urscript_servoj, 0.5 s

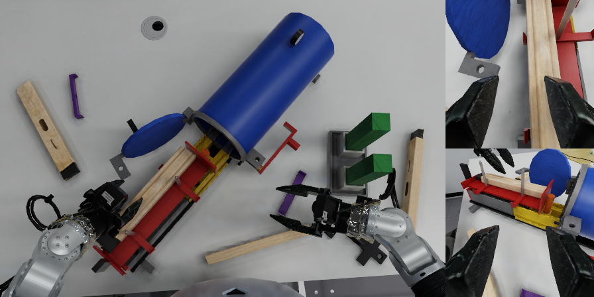R joints 20 -71 11 -27 49 -6 47, 185 -87 148, 28 92 -26, 96 -30 -1, 43. L joints 28 72 19 -46 -55 47 -18, 216 175 120, 54 -44 -71, -69 -72 -9, 42. Camera 123 12 839, 23 -1 -97, -4 -100 0
servoj([0.3525, -1.2355, 0.1846, -0.4644, 0.8511, -0.1100, 0.8144]) # right
rq_move(123) # right
servoj([0.4805, 1.2525, 0.3266, -0.7994, -0.9537, 0.8190, -0.3138]) # left
rq_move(126) # left

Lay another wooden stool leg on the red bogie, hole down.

rq_move(120) # right
servoj([0.6318, 1.1529, 0.3357, -0.3850, -0.3449, 0.0742, -0.6179]) # left
rq_move(109) # left
